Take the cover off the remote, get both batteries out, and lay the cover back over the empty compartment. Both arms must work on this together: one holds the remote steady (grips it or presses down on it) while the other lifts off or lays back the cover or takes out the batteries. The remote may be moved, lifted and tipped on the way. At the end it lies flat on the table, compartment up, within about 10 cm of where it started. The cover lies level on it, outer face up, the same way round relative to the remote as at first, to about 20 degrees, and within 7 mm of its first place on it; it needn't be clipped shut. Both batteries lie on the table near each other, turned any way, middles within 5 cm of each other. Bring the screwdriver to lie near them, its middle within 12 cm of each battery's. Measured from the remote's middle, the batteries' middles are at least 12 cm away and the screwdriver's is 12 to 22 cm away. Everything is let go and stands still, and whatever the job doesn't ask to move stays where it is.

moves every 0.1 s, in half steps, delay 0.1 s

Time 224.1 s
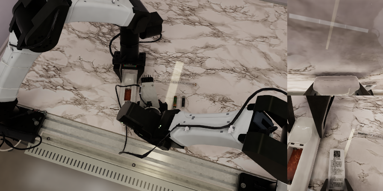C566 R510677321492570571600502509023 L496675337499587451600496492051

R505446493 L495510503
R498448497 L495510503
R491450501 L495510503
R485450506502500508490 L497510502
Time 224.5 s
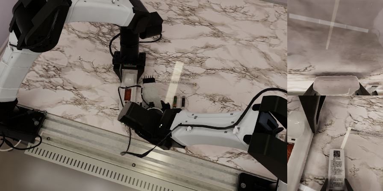C566 R513677320497573568600496509023 L496675337499587451600496492051

R482450506503500510490 L497510502
R482450506503500510490 L497510502
R482450506503500510490 L497510502
R482452508504500511490 L495510503
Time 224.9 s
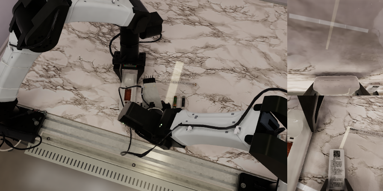C566 R514676319498574567599494509022 L496675337499587451600496492051

R479454512505500513490 L495510503
R481466511507500512490 L497510502
R486482508505500509490 L497510502
R493496504 L497510502
